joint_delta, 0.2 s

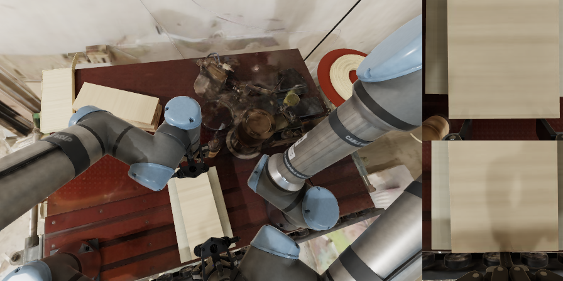R joints 41 -73 -139 -63 85 129, -66 -45 92, 12 0 -99, 2 -100 0, 0. L joints -130 -96 -120 -59 85 138, 235 -35 85, -12 -1 -99, -3 100 0, 72. Camera 83 -1 748, 30 -19 -93, -24 -96 12

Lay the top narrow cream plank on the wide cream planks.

R513484498511499528499 L480491496504495501499
